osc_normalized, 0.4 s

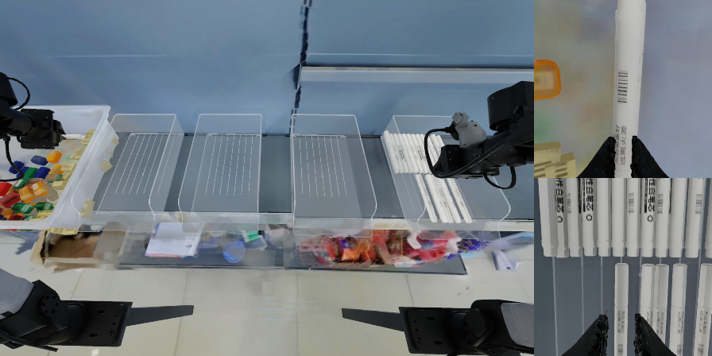R 336 -432 89, 29 -1 -96, -2 -100 0, 19. L 461 609 62, 45 24 -86, 88 3 47, 12. Camera 46 -13 560, 49 2 -87, 2 -100 -1

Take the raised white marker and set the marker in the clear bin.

[-0.012, 0.370, 0.382, 0.192, 0.029, 0.051, 0.23, -0.391, -0.396, 0.353, -0.032, -0.067, -0.198, 0.92]
